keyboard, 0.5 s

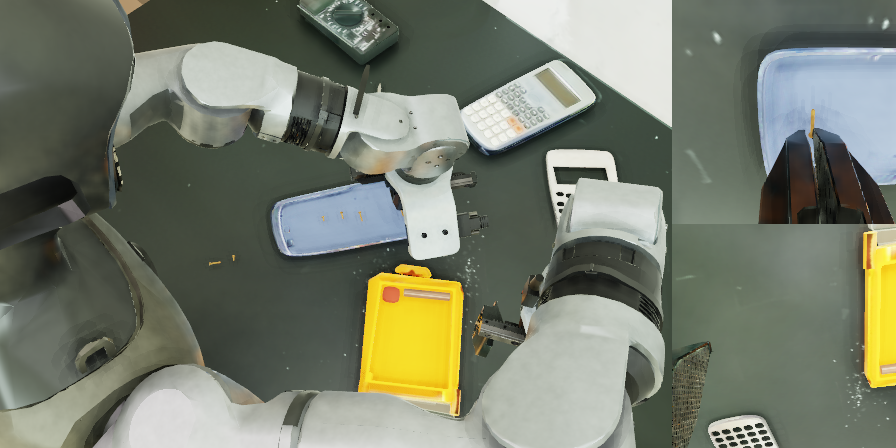R 168 585 190, 0 100 -2, -96 0 29, 81. L 72 676 397, -5 98 17, -98 -1 -21, 1. Camera 695, 0 88 48, 100 0 0

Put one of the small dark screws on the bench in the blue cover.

L> a1 r1 z15
